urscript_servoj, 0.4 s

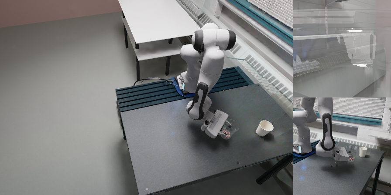R joints -20 28 3 -146 124 101 -129, 488 13 118, 79 61 -11, 61 -79 -3, 65. Camera 973 -642 1151, -64 17 -75, 26 96 0
servoj([-0.3575, 0.4957, 0.0515, -2.5447, 2.1614, 1.7562, -2.2527])
rq_move(41)

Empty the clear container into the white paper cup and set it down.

servoj([-0.2614, 0.4431, 0.1493, -2.5669, 2.0191, 1.7903, -1.9789])
rq_move(55)
